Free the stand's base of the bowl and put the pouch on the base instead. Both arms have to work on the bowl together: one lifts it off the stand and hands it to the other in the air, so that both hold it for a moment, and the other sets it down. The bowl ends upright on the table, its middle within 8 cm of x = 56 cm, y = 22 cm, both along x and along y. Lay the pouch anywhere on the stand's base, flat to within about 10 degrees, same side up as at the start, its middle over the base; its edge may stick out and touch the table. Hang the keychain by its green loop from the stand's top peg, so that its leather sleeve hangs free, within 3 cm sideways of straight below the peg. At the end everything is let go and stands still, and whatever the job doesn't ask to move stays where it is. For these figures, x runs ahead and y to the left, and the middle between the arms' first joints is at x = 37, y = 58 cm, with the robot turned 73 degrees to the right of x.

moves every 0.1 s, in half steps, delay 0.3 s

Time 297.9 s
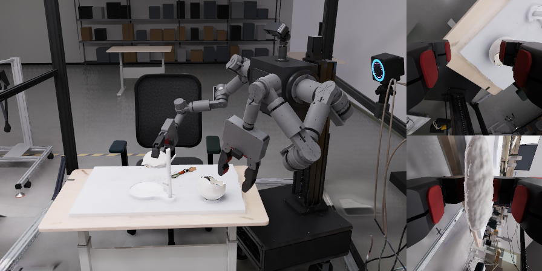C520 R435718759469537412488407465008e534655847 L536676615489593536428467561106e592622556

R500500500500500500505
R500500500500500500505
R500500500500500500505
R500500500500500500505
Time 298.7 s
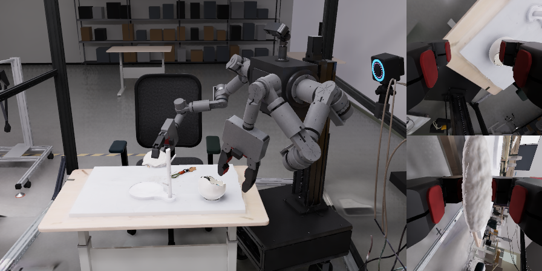C520 R435718759469537412488407465006e534655847 L536676615489593536428467561106e592622556

R500500500500500500505
R500500500500500500505
R499476497500500500505
R499454496500500500505
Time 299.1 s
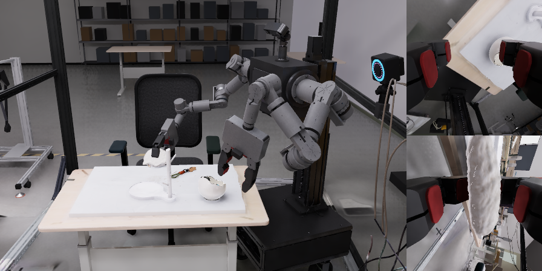C520 R435718759469537412488407465008e535655847 L536676615489593536428467561106e592622556

R500446487499502502505
R500450481499504502505
R505460468500506500505
R507464456500506500500
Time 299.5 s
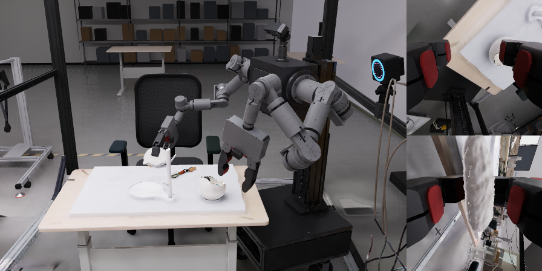C520 R436713758469537413488407465009e537655849 L536676615489593536428467561106e592622556

R511474434497508501505
R512484417497512503505
R514490412496514501500
R514494412497514501505
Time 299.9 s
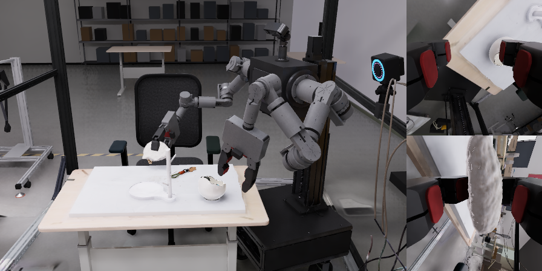C520 R436703750464536414487407466008e544656851 L536676615489593536428467561106e592622556

R513490409497514503505
R514490412497514503500
R516488408497514503505
R513488411497512501505
